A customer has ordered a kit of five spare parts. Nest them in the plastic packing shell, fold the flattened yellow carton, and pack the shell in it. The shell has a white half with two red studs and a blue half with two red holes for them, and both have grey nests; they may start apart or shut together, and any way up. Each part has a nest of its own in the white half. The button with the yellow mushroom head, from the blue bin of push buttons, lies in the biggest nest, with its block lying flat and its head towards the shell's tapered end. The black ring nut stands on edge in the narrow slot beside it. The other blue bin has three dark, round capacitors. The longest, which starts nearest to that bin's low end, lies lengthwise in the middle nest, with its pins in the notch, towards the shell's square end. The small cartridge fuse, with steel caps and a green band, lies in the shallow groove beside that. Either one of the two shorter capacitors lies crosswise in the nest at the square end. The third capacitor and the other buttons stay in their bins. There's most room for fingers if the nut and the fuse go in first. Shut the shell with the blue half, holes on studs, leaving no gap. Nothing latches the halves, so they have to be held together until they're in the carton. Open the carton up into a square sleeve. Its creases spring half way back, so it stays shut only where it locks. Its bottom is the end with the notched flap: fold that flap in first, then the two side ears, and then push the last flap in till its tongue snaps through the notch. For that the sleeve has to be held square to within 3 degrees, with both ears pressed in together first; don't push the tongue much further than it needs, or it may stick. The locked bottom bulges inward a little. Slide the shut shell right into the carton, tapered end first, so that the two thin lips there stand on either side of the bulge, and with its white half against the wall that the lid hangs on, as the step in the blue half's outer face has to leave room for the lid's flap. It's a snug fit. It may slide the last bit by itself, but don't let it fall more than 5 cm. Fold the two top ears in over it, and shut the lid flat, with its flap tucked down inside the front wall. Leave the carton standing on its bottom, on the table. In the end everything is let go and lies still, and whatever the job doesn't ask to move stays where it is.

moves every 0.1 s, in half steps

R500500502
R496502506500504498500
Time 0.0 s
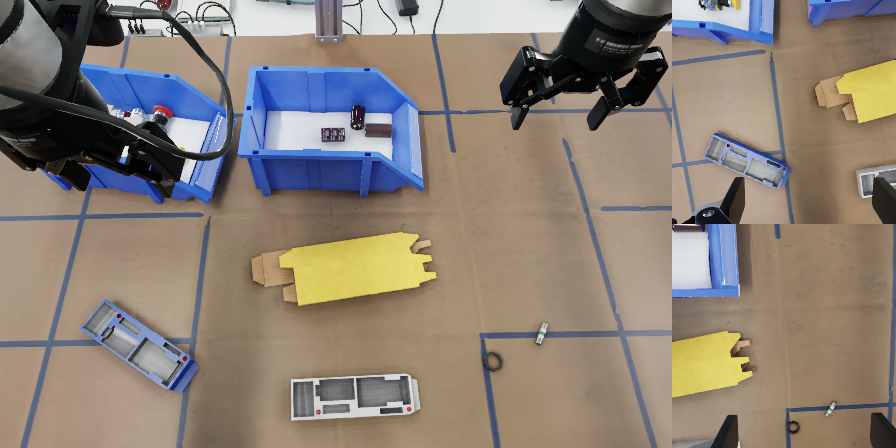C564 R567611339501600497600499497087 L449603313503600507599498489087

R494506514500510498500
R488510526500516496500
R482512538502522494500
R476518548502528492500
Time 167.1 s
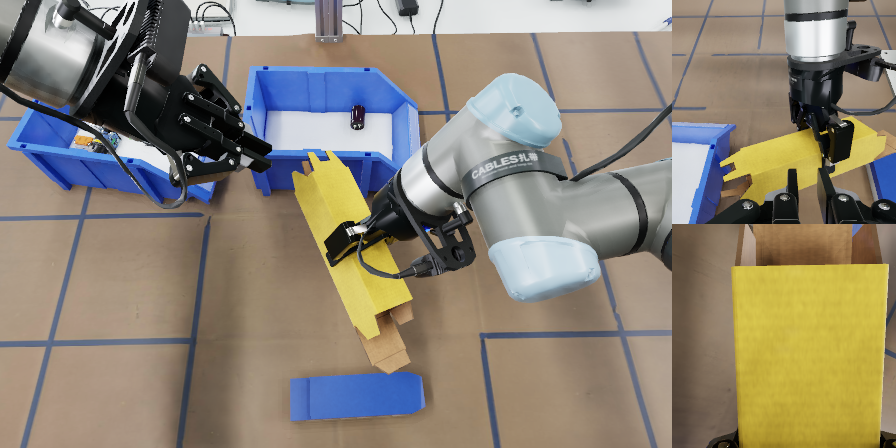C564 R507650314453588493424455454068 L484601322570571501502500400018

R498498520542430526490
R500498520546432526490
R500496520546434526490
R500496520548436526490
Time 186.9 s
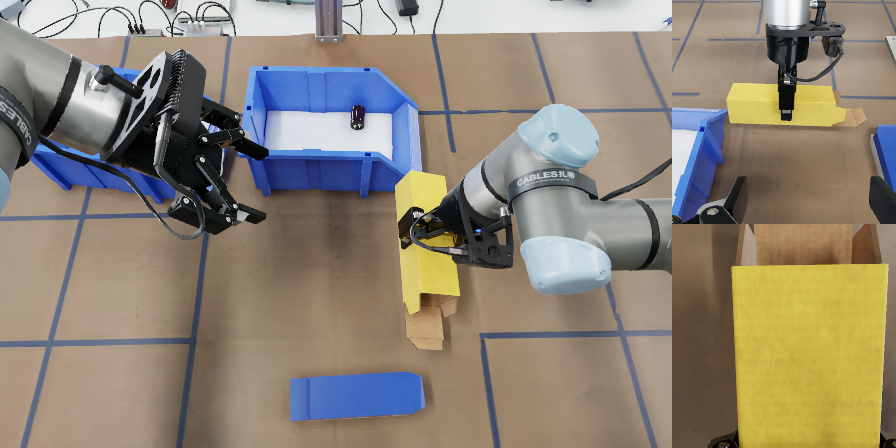C564 R539674327469595501405469503068 L483617321571571501503499400084

R572542506474590474490
R570538504478588474490
R568536504480586476490
R566534504484582476490
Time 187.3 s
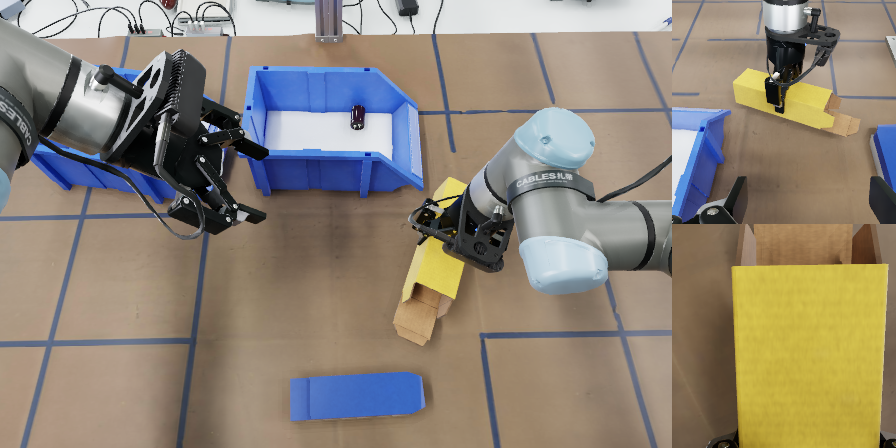C564 R547679328480598500410482540068 L483617321571571501503499400084

R564530504486578478490
R560528502488574478490
R556524502490570480490
R552522502492564480490
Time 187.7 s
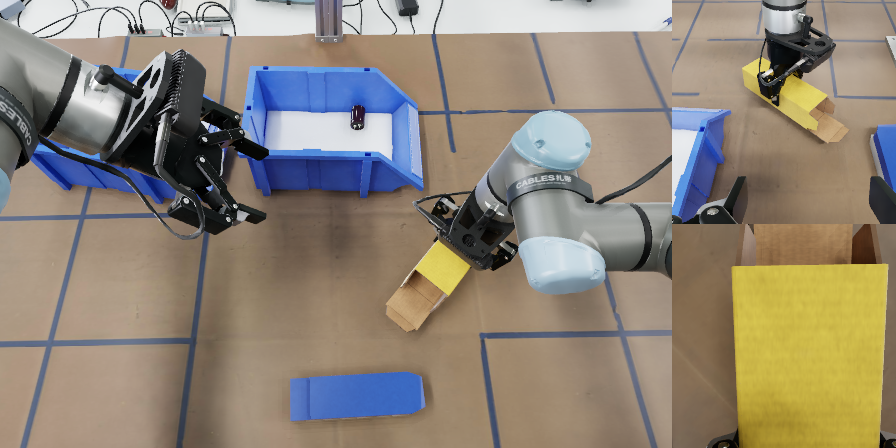C564 R554682328489599500426492567068 L483617321571571501503499400084

R548520502494558482490
R542518500496552484490
R538514500498546486490
R532512500498538488490
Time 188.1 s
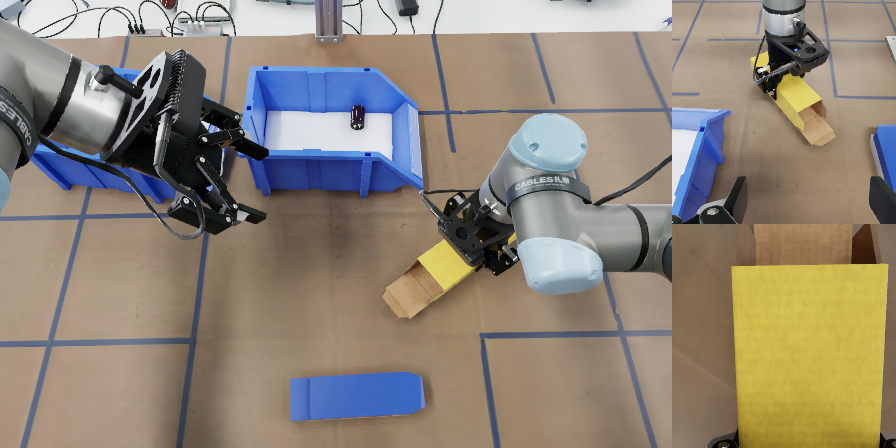C564 R560684328496600499443498582068 L483617321571571501503499400084

R524510500500530490490
R518508500500522494490
R512506500500514496490
R508504500500508498490
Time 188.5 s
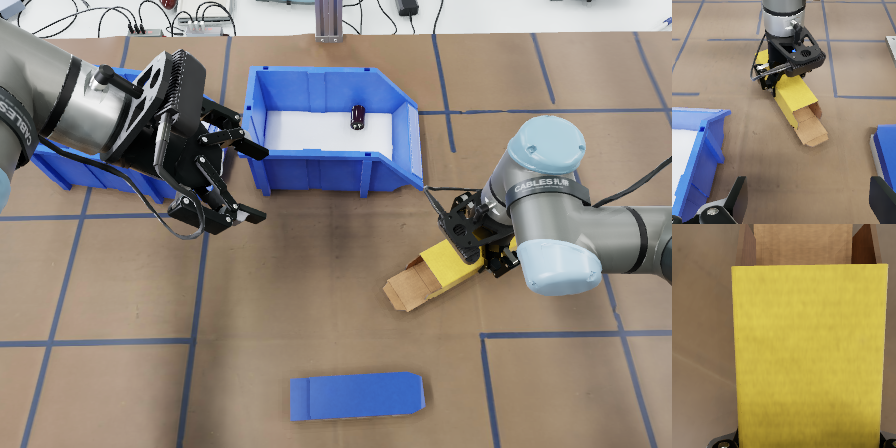C564 R562685328499600500451500587068 L483617321571571501503499400084

R504502500
hold
hold
hold
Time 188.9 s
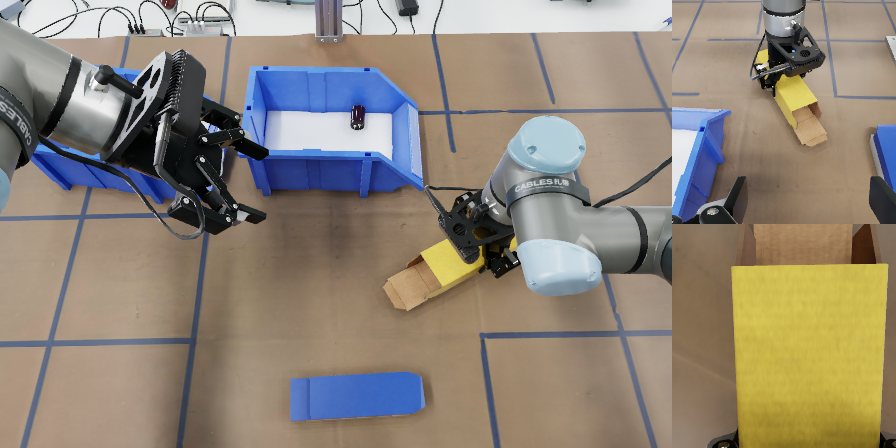C564 R562685328499600500453500588068 L483617321571571501503499400084

hold
R502506500
R500508500
R500510500
R500512500
R500510500
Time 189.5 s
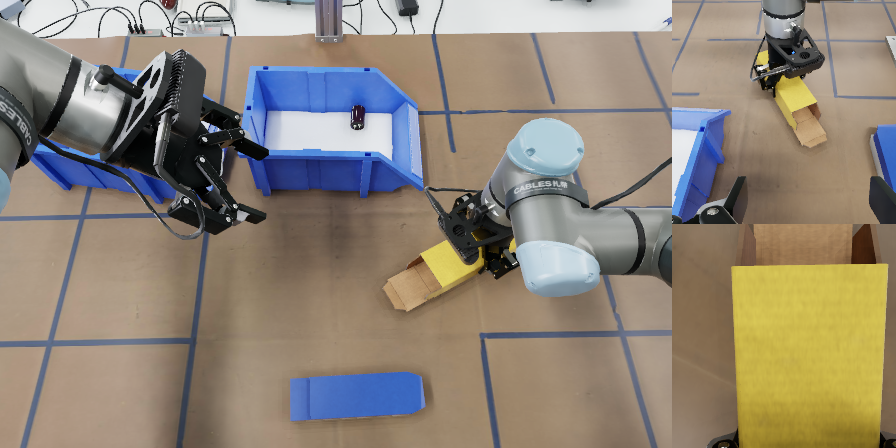C564 R562686328499600500453500588068 L483617321571571501503499400084

R500510500
R500510500
R500510500
R500508500
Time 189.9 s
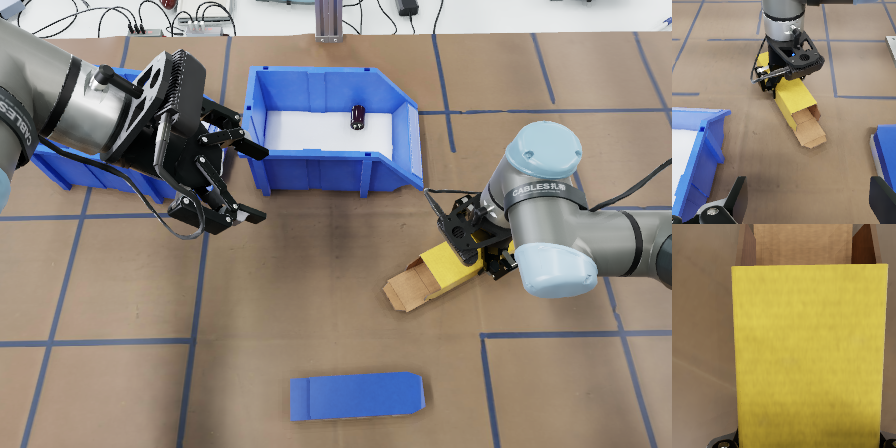C564 R562687328499600500453500588068 L483617321571571501503499400084

R500508500
R500508500
R500508500
R498508500
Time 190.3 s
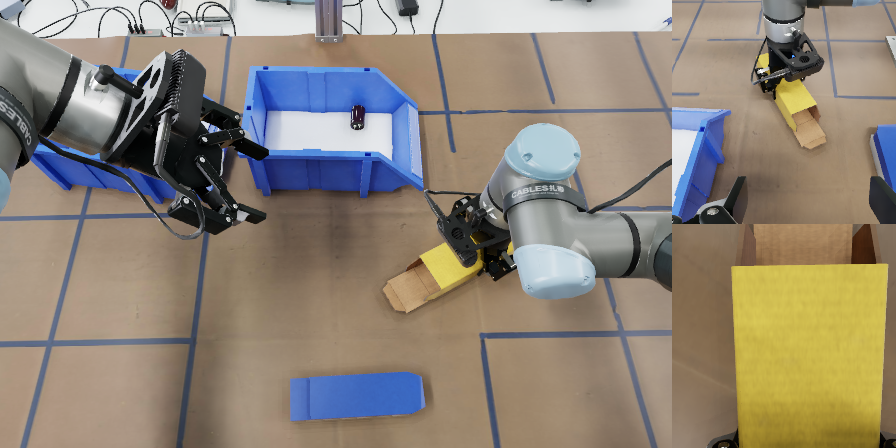C564 R562688328499600500453500588068 L483617321571571501503499400084

R498508500
R498508500
R498508500
R500508500
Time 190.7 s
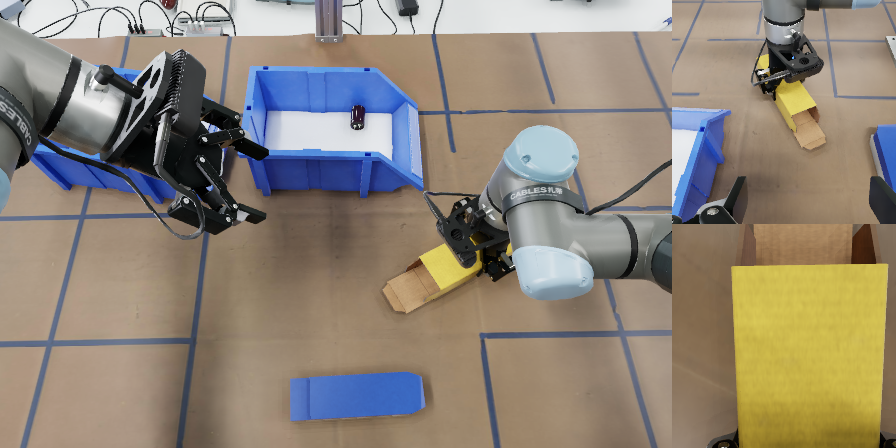C564 R562689328499600500453500588068 L483617321571571501503499400084

R500506500
R500504500
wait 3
L510512492498500502500
L534550468490502508500
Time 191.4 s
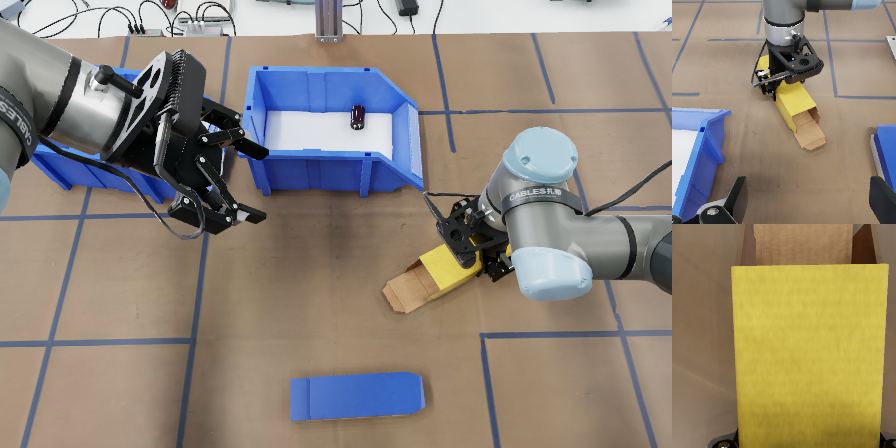C564 R562690328499600500453500588068 L484617321571571501503499400084

L568602428482506520500
L600660380472508532500
L622708334468508544500
L600674358474506536500
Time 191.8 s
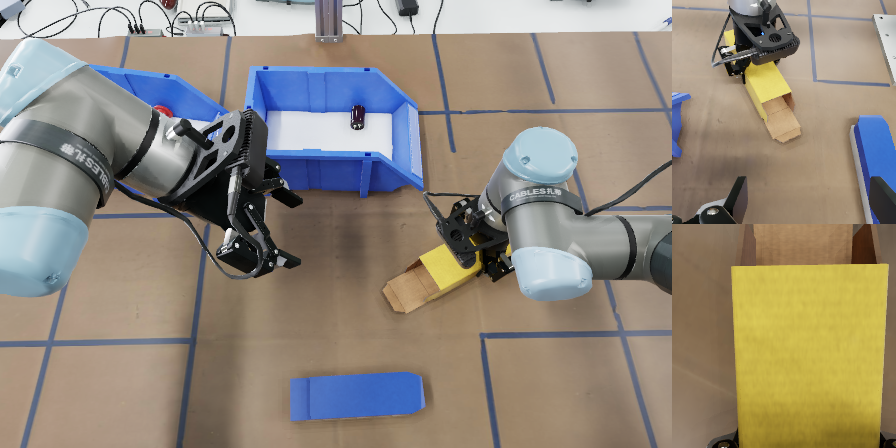C564 R562690328499600500453500588068 L494633309562578492500489401084

L598688330476506542500
L586690312480504546500
L562650346484502536500
L552650336488502538500
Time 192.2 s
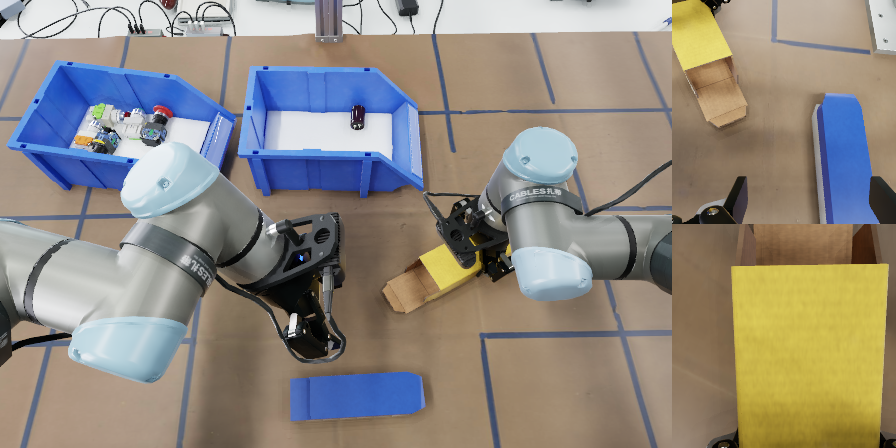C564 R562690328499600500453500588068 L505654289548586483501481402084

L536634348492500534500
L526610370496500530500
L514578406498500522500
L506548442500500514500
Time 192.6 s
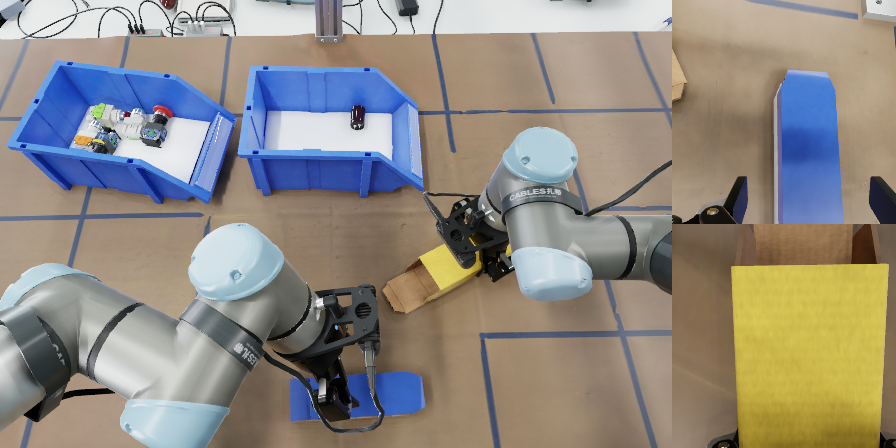C564 R562690328499600500453500588068 L509667274538591481503479402084

L502526468500500508500
L500512484
L500506492
L500504496
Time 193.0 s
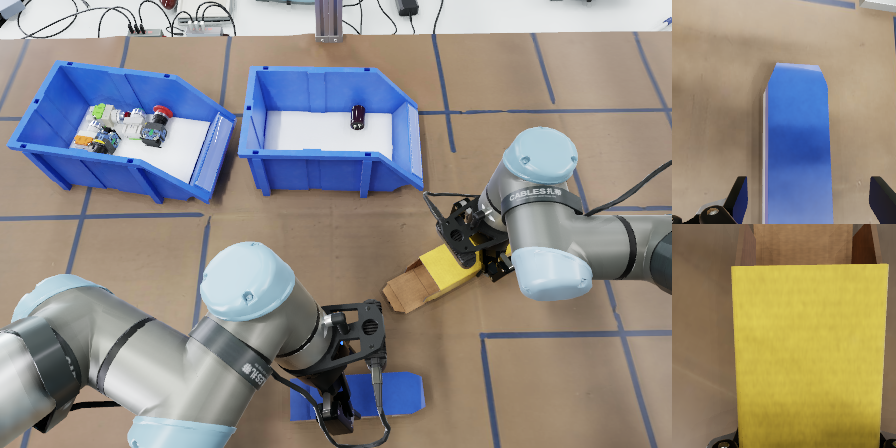C564 R562690328499600500453500588068 L509670271535592481504479402084

hold
hold
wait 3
L498510500
L498522500
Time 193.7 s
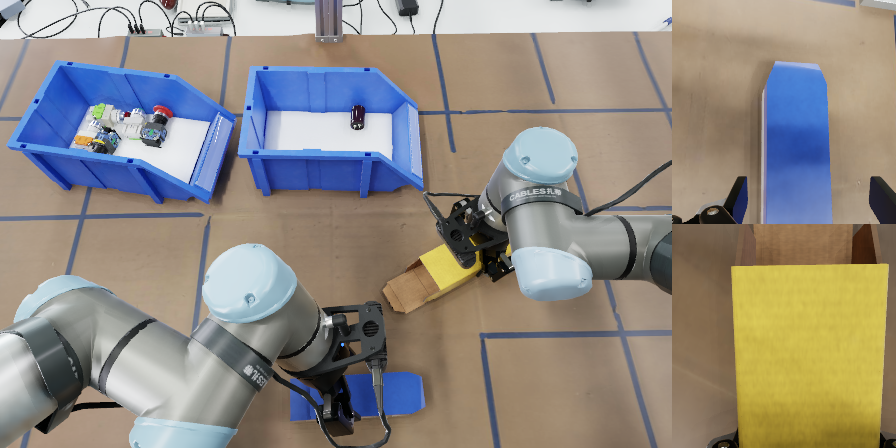C564 R562690328499600500453500588068 L509671270534592481504479402084

L498528500
L498536500
L498540498502498500500
L498544498
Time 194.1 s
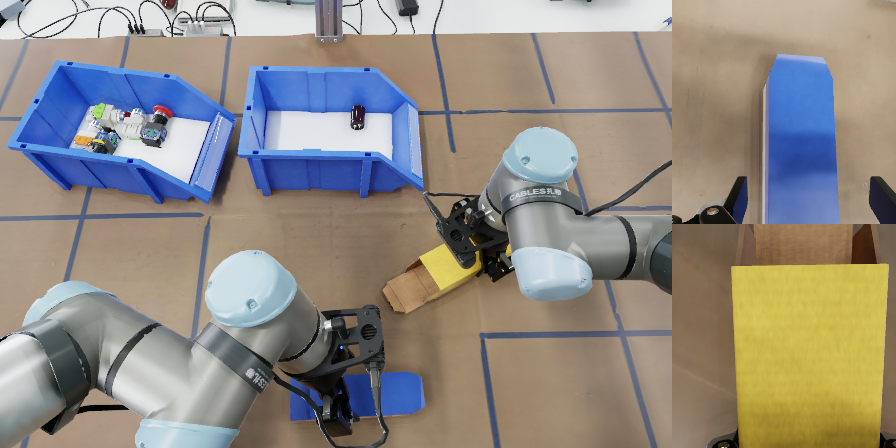C564 R562690328499600500453500588068 L509675270534592481504479402084

L500546498
L500540498
L502540496
L506538496
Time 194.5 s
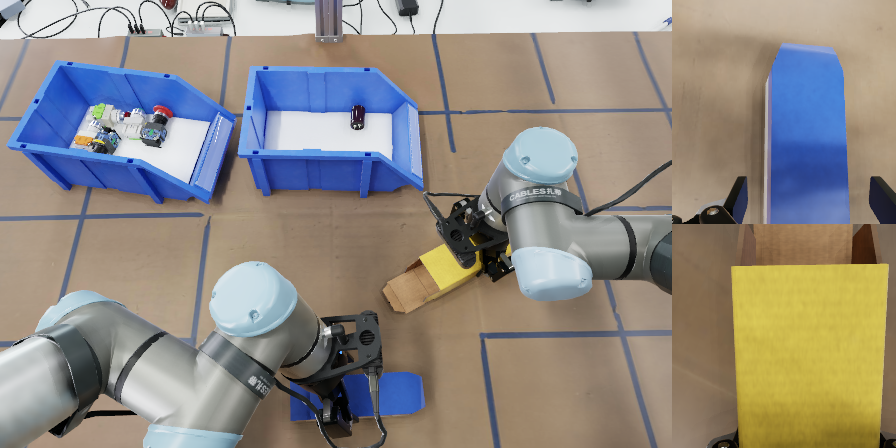C564 R562690328499600500453500588068 L509680270534592482505479402084

L508536494
L508534494
L510532494
L510530494
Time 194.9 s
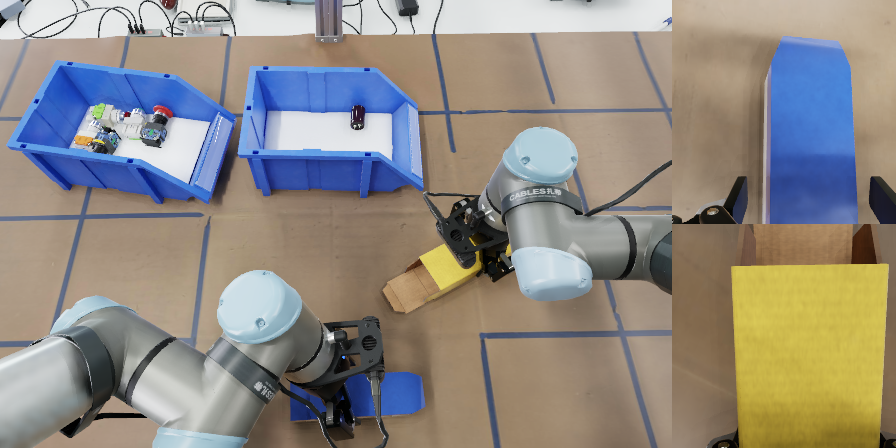C564 R562690328499600500453500588068 L510684269534592482505479402084

L510526494
L508524496
L508520496
L504514498
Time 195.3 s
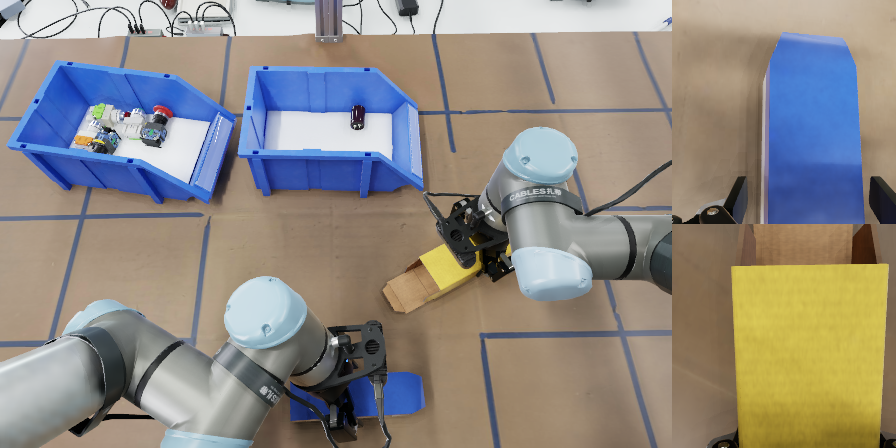C564 R562690328499600500453500588068 L511687269534592482505479402084

L504508498
L502504498500500500462
L502502500500500500462
L500502500500500500462
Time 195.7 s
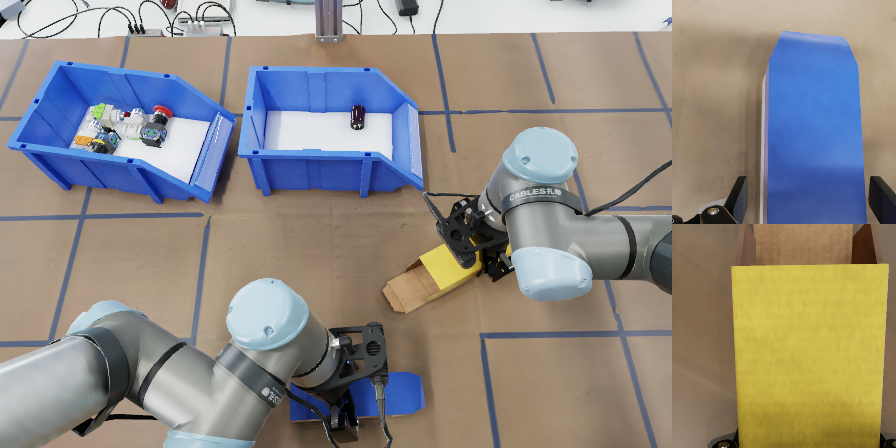C564 R562690328499600500453500588068 L511688269534592482505479402076

hold
L500500500500500500479
L500500500500500500482
L500500500500500500482
L500500500500500500482
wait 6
L500488500
L500478500
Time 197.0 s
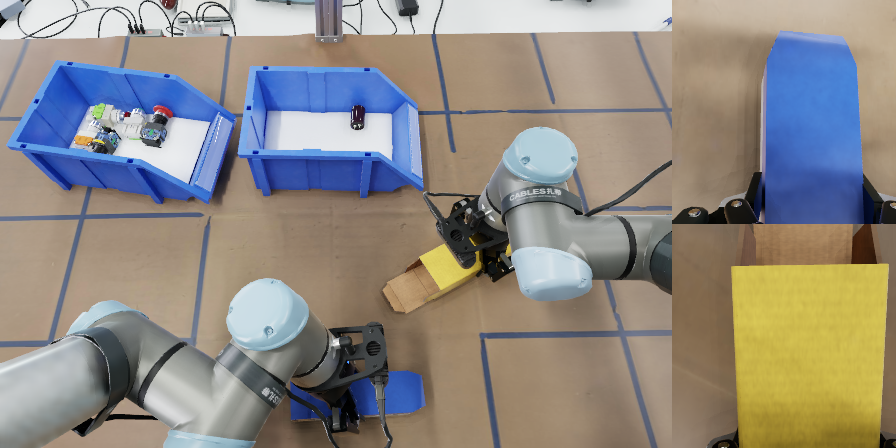C564 R562690328499600500453500588068 L511688269534592482505479402065

L500466500
L502458502
L502464502500500498484
L502474502500500498484
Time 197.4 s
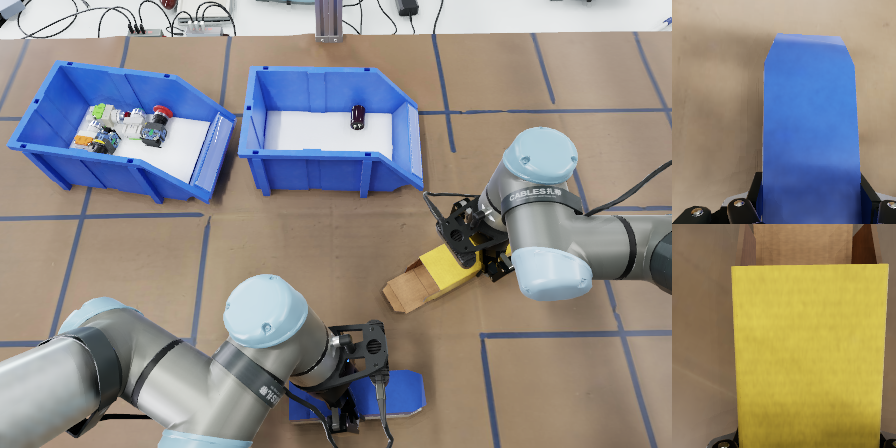C564 R562690328499600500453500588068 L511684268534592482505479402063

L502484502500500498484
L502490502
L502492502
L502494502
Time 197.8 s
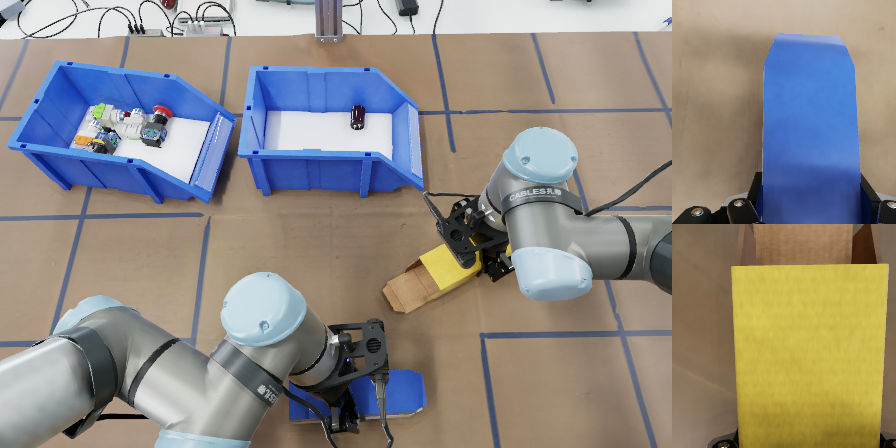C564 R562690328499600500453500588068 L511683268535592482505479402063

L502496502
hold
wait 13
L502498518502492502490
L506488566506474504490
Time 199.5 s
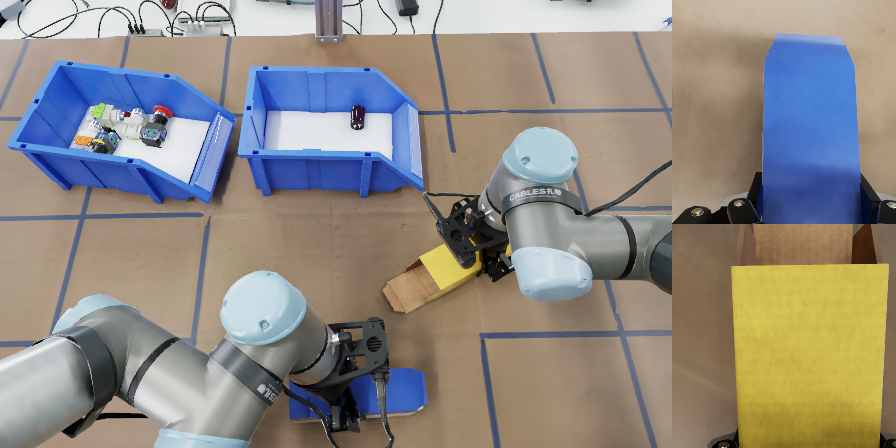C564 R562690328499600500453500588068 L511682269535592482505479402063

L510476628510450504490
L512462684514430504490
L511454706516420502490
L506458684514430502490
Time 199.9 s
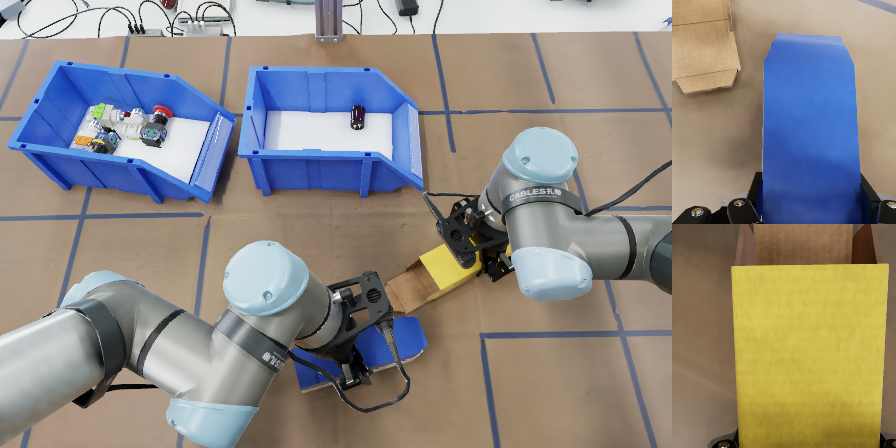C564 R562690328499600500453500588068 L513679287536593496530484406063

L504468634510448500490
L500478584506468500490
L500488546504484500490
L500492524502492500490
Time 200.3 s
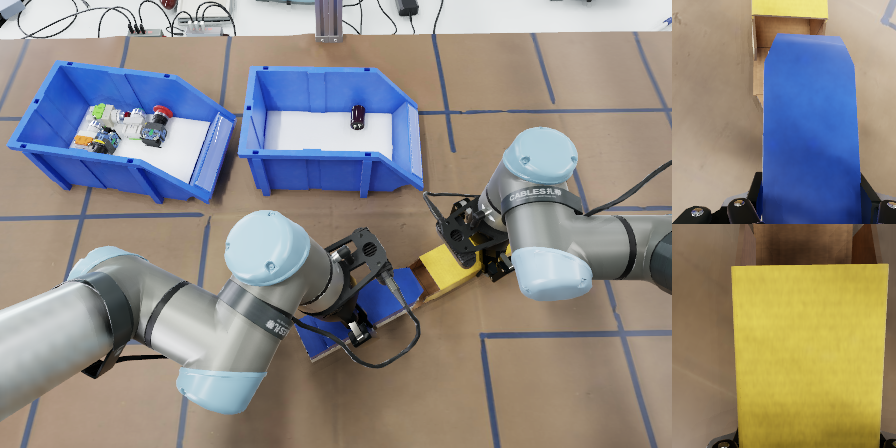C564 R562690328499600500453500588068 L513676300535593505545487412063

L500496512
L500498508
L500498504
hold
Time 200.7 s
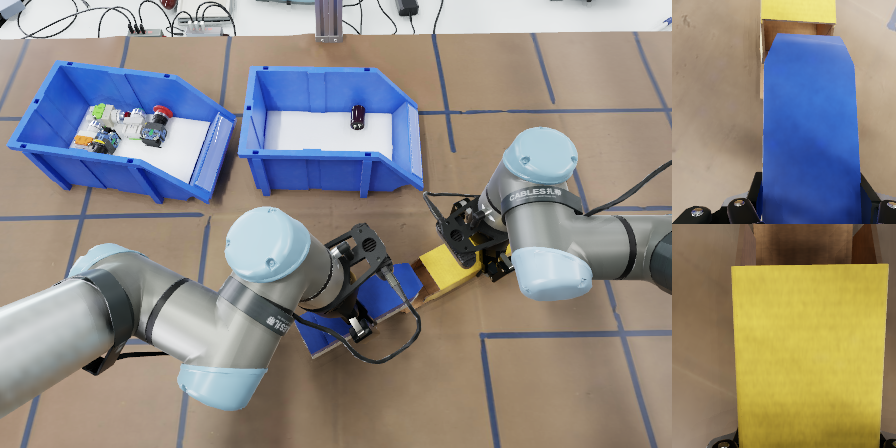C564 R562690328499600500453500588068 L513676301535593506547488412063

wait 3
L502512500
L504524500
L504536502
L504542500
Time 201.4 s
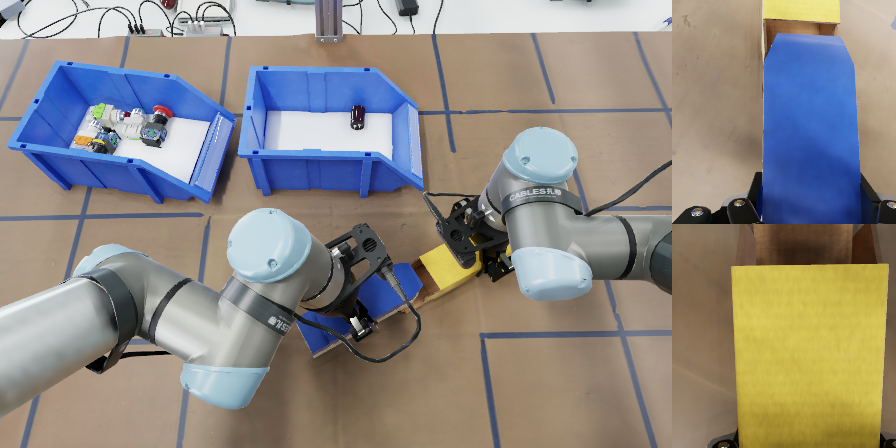C564 R562690328499600500453500588068 L513677302535593506547488412063

L504546500
L506548500
L506550502
L506544500
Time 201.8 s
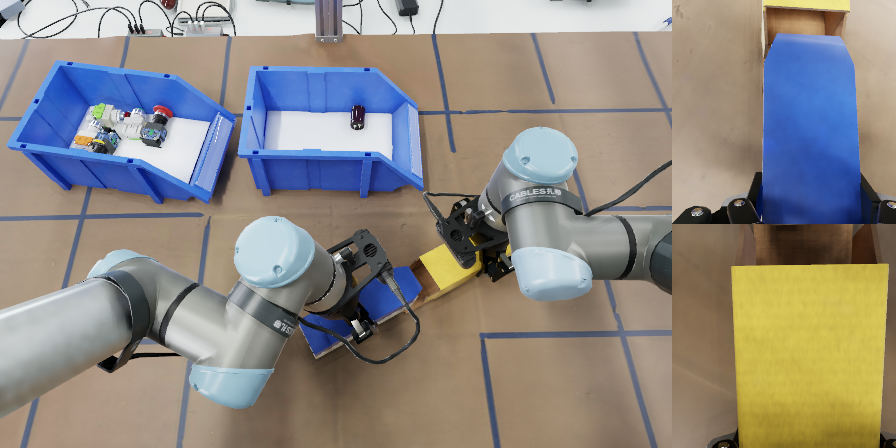C564 R562690328499600500453500588068 L514682302536593506546488412063

L510536502
L514528504
L520518508
L526510512
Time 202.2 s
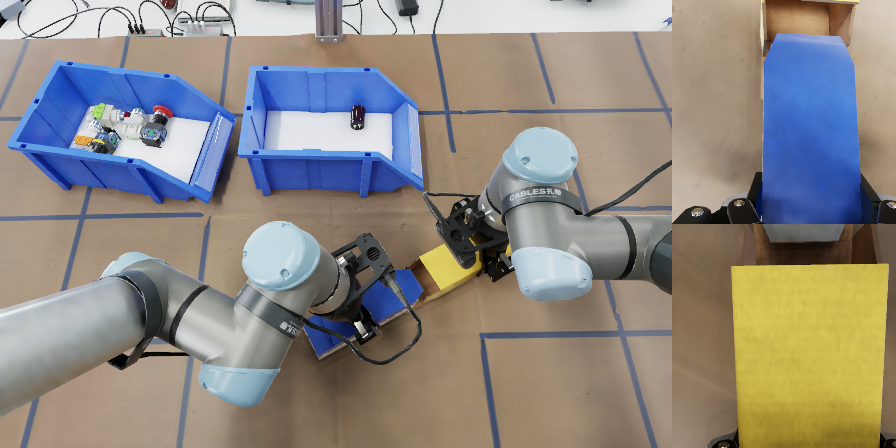C564 R562690328499600500453500588068 L515686303535593506546488412063

L528506514
L530502516
L530502516
L530502514
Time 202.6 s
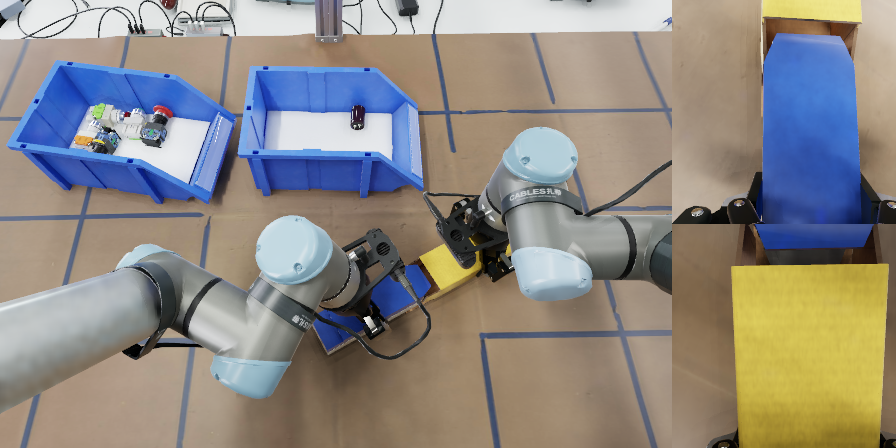C564 R562690328499600500453500588068 L519687305536593506546488412063

L524502510
L522502510
L522502510
L522502510
